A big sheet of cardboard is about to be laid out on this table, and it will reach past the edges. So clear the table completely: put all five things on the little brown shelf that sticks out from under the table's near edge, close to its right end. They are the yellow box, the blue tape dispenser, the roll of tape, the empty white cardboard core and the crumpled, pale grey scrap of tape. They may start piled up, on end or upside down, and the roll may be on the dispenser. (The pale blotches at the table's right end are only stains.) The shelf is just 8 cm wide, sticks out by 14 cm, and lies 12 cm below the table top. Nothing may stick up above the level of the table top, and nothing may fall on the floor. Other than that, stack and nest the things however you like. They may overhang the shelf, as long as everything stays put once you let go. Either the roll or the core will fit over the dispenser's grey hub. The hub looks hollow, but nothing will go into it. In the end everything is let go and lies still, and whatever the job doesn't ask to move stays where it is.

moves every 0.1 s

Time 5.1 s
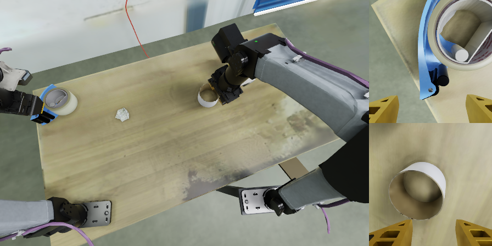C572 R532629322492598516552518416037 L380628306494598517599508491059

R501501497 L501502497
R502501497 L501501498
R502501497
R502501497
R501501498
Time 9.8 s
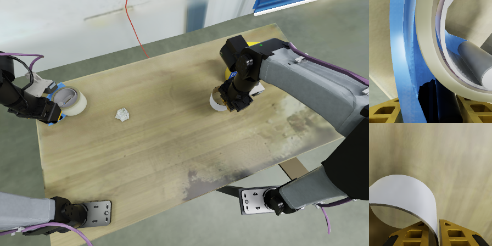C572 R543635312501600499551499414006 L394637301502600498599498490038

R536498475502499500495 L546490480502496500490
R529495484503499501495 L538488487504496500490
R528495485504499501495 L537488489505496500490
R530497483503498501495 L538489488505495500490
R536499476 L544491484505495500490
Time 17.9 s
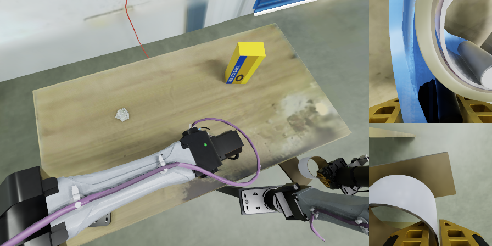C572 R627657254500600500541500409006 L510638262503600500598497481038

R507537505 L499527500
R507533506501500497496 L500525500
R509526507502500496496 L501522500
R508522507502500497496 L501520501
R506519506 L501518500
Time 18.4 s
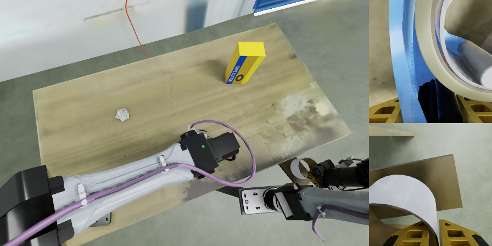C572 R627667254500600500541500409006 L510641262503600500598497481038

R503518506 L500517500
R501516505501500500496 L499517500
R501514505 L499517500
R500513505 L499516500
R499513504500500501496 L499515500
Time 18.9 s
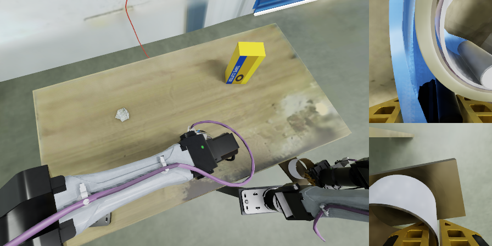C572 R628671254501600500541500409006 L510642262504600500598496481038

R497514504 L499513500
R498512504 L499510500
R499509504 L499505500
R499507505 L499503500
R499506504 L498503499
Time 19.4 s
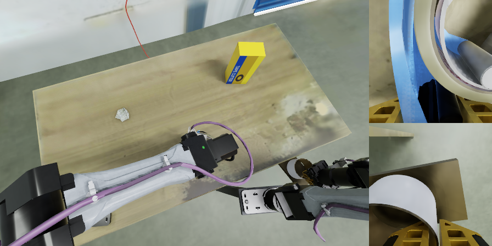C572 R627673254500600500541500409006 L510644263503600500598497481038

R498507504 L498503499
R497507504 L498503499
R498505503 L498502499
R499502502 L498503499
L499502500
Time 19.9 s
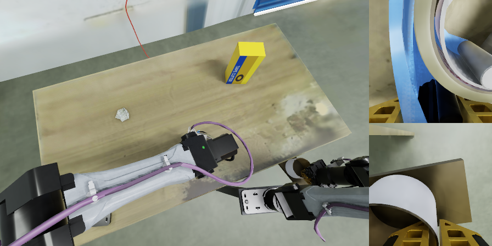C572 R627674255500600500541500409006 L510645263503600500598497481038

L499502500
L499502500
L500502500
hold
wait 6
R500500500500500500522 L500501499499500501522
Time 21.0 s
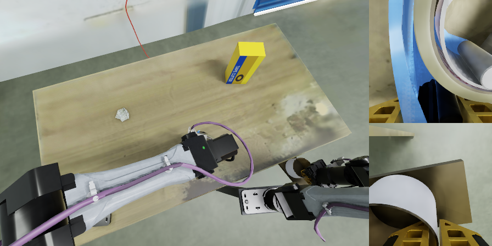C572 R627674255500600500541500409008 L510645263503600500598497481039

R500500500500500500522 L500501500499500501522
R500500500500500500517 L500501500499500501520
L502493500
L504487501501500497500
L504487501501500497500
L503487501501500497500
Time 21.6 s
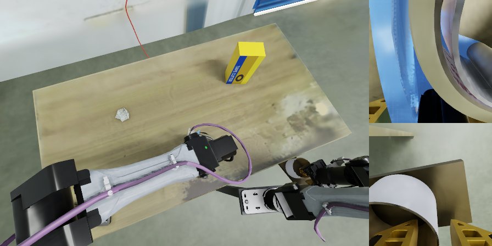C572 R627674255500600500541500409027 L510648262499600499598500481059

R500495500501500498500 L503482501502500495500
R500489500502500495500 L502478500502500494500
R500479500503500491500 L500467500503502492500
R503470501505500486500 L498460499504503491500
R499467502506499487500 L491463503504506493500
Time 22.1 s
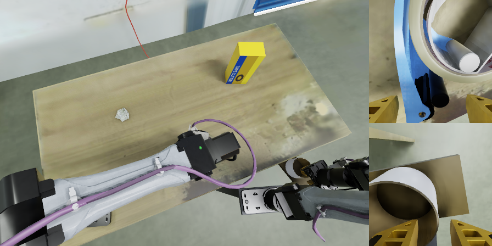C572 R626669254508600503541499409027 L512638263510599503598491480059

R490470500505499492500 L484469506504509496500
R484469506504496496500 L476486509502511500509
R481465512505494497500 L470499512501511504509
R481461518506492498500 L467507513501512506505
R484472512505495500500 L474507507500510505500
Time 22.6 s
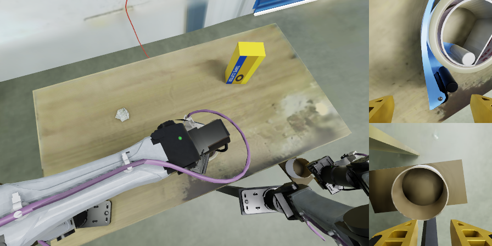C572 R622656258519598510548500412027 L507631268514599506595488470067

R484471513505495501540 L476505506501510504508
R487466517506494499540 L475503508502510503508
R490455524508492496540 L472503511502511503500
R495461520507494496527 L477503510502509503500
R493462519507495497517 L479503510502510503500
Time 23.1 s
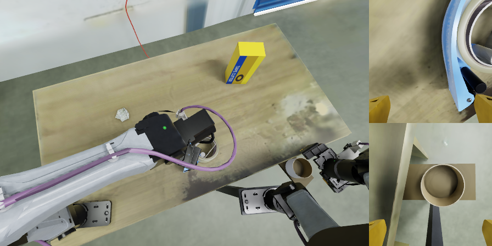C572 R617646264520597516557503418091 L500632272512599506592491461075

R490462518507494498500 L478504510502511503500
R488455523508492497500 L474504512503511503500
R493461519508494497500 L478503510502509502500
R492461519508494497500 L479503511503509502500
R489460518508494497500 L479503512503510502500
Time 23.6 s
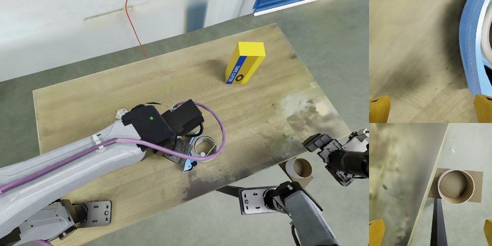C572 R613635270519595523565505424092 L493632276511599506588493453075

R487453523509492496500 L475505514503511502500
R492458520509494496500 L480504511503509502500
R492459519509495496500 L481503511503510502500
R491459519509494496500 L481503511504510502500
R489452524510492495500 L477504514504511502500
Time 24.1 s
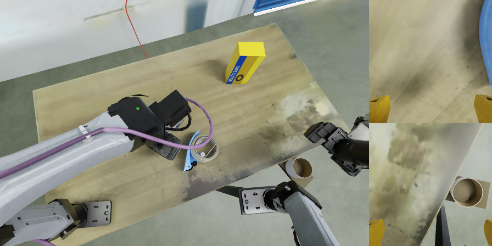C572 R609622278519593531574507433092 L486632280509599505583495445075

R493456520510494495500 L480504512504509502500
R492457520510494495500 L481504513504510502500
R490458520510494495500 L481504513505510502500
R488452525511493495500 L477504515505510502500
R493458521510495495500 L480503513505509502500
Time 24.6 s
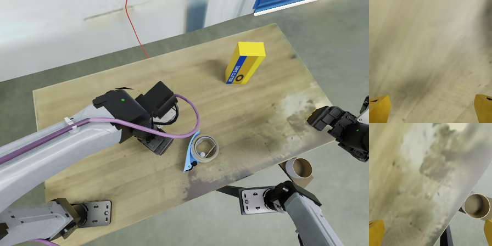C572 R603609287519589542582510443092 L480633285509599506578497438075

R490468525510496495500 L481503514505510502500
R485477530509495495500 L480503515505511502500
R481478537510493495500 L477504516505511502500
R491476534512497494500 L480504513504509502500
R494474538515498493500 L481504512504509502500
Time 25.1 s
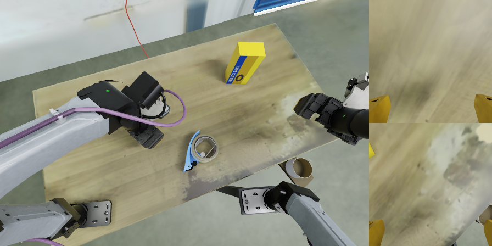C572 R594607296514588546588510454092 L473633290508599508572499431075

R491474542516497493500 L481504513504510502500
R486474549517495493500 L478504515505511503500
R490474543516497494500 L481504512504509502500
R491472544517497494500 L481504512504510502500
R489470547518496494500 L480504512505510502500
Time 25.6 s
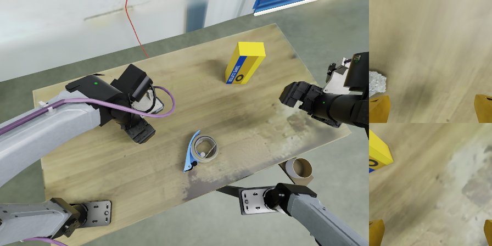C572 R586607307512585552593509464092 L467634295508599509566502425075

R484470552519494494500 L478504514505511503500
R487470545518495496500 L482504511504509502500
R487470546518495496500 L482503512504510502500
R485469548518495496500 L480504513504510503500
R479469553518493495500 L478504515504511503500
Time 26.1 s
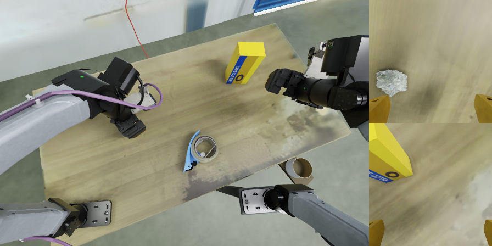C572 R578608319508581558597508476092 L460634299507599511559504419075

R484470544517494496500 L482504512504509502500
R485469544517494496500 L482505513504510502500
R484468546518493496500 L482505514504510502500
R478469553518491495500 L479506515503510503500
R483470544517493496500 L483506512503509502500
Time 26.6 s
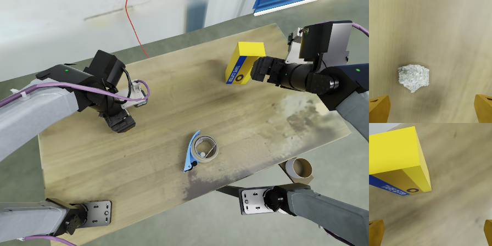C572 R569608332503577564599507487092 L453634304507599513551508414075

R484470543516494496500 L485506512502508502500
R486469541516494497500 L486507512502506502500
R484469542516494497500 L486507512502505502500
R485471538515494497500 L488507512502504502500
R488471533514495498500 L490507512502504501500
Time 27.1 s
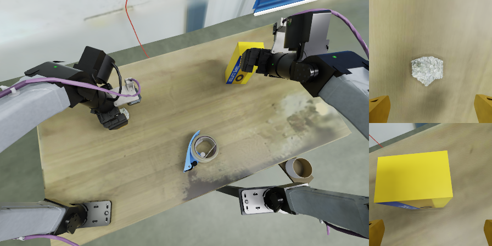C572 R562609341500574567600505495092 L448633306506599514547510412075

R492470528514497498500 L493508510501504501500
R494470526514497499500 L496507509501503501500
R494471525513497499500 L498508507
R493472525512497499500 L499508507
R492472525512497499500 L499508507
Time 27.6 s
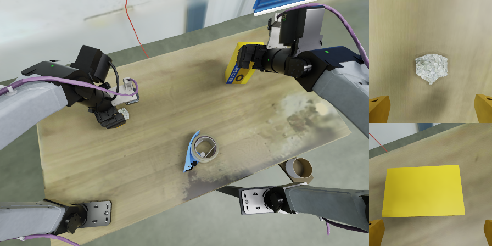C572 R560608345498573568600504498092 L447634307506599515545511411075

R492472524512497499500 L499508507
R493472524512497499500 L499506506
R494472522512498500500 L499503504
R496472520512499500500 L500500503
R497472517511499500500
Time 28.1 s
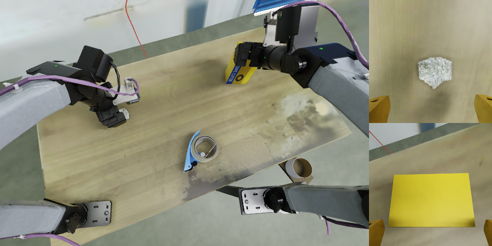C572 R558609347497572569600503500092 L447635308506599515544511411075

R498472517511499500500
R498473517511499500500
R498473516511499500500
R499476514510499500500
R500484510507500500500
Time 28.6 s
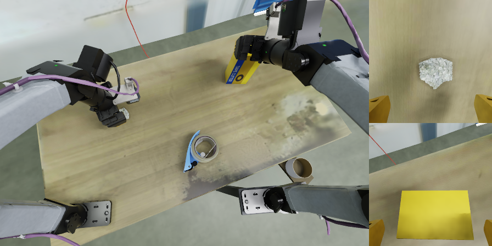C572 R557603351496567574600503502092 L447635309506599515544511411075

R501491505504500500500
R501496502
R502498500
hold
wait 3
R502506500498501499500 L498508500497500501500
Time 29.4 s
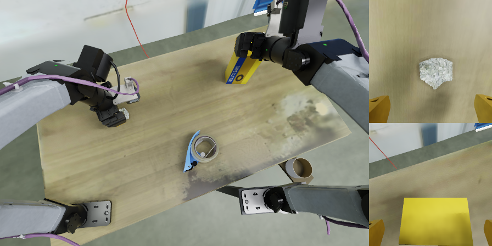C572 R557602352496565576600503502092 L447635309506599515544511411075

R502512502497501499500 L497516501495500502500
R502524503494501498500 L497525500492500502500
R501532504491501498500 L497527498491500503500
R501531503492501498500 L498520499493500502500
R501527502492500499500 L499516500495500502500
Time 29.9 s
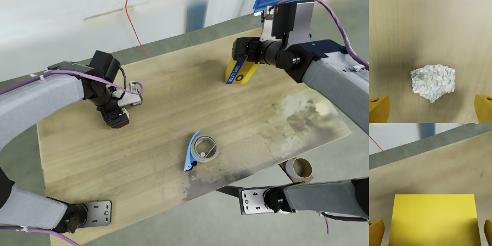C572 R558609353498570572600501501092 L446644309503600505544503410075

R501523500493500499500 L499514501496500501500
R501522500493500499500 L499514500496500501500
R500522499493500499500 L499512499497500501500
R501520499494500499500 L499509499498500501500
R501518498494500499500 L499506500498500500500
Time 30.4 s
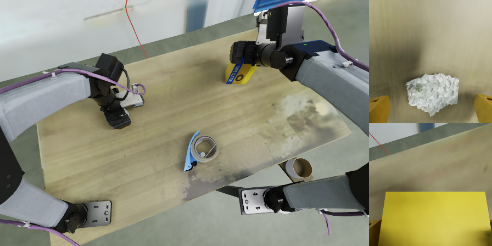C572 R557614354499573569600500501092 L446649309502600501544500410075

R501518498494500499500 L499506500
R501518498494500499500 L499506500
R501518498494500499500 L499506499498501501500
R501515497494500499500 L499504499
R501512497495500500500 L499503499
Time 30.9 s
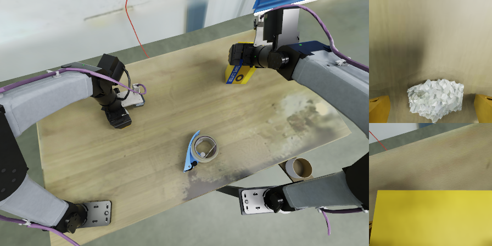C572 R557617354499574567600500501092 L446650310502600500545499410075

R501510496496500500500 L499502497
R501510496496500500500 L499501497
R501511496495500500500 L499502497
R501510496495500500500 L499501497
R501510496496500500500 L499501497
